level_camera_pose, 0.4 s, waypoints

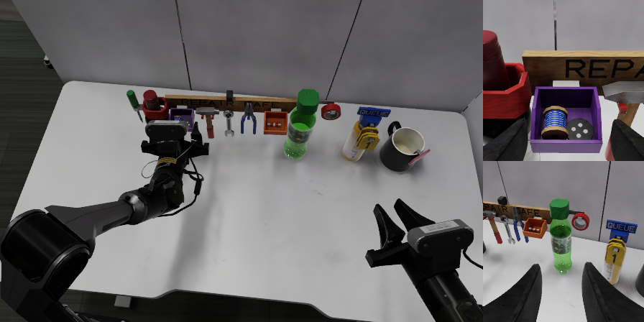R 241 591 214, -25 28 93, 97 4 25, 29. L -140 751 474, 5 35 94, 100 0 -5, 63. Camera 938, 0 89 46, 100 0 0
R560648304475528593597504525029 L465688368505535594600500495063

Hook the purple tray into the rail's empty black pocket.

R560648304475529592597505525028 L465685364504534594600500495062
